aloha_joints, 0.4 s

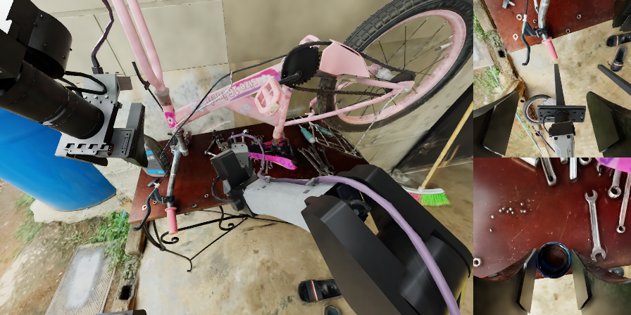R joints 43 118 73 4 26 21, 420 74 51, 79 14 -59, 17 -99 -1, 42. L joints 11 84 109 -88 5 9, 268 274 313, 46 1 -89, 1 -100 0, 87. Camera 54 -2 558, 68 14 -72, 13 -99 -7
[0.196, 1.473, 1.907, -1.528, 0.087, 0.163, 1.00, 0.749, 2.062, 1.282, 0.061, 0.454, 0.375, 0.49]

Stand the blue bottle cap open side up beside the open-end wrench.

[0.196, 1.473, 1.907, -1.528, 0.087, 0.163, 1.00, 0.769, 2.164, 1.295, 0.164, 0.497, 0.394, 0.36]
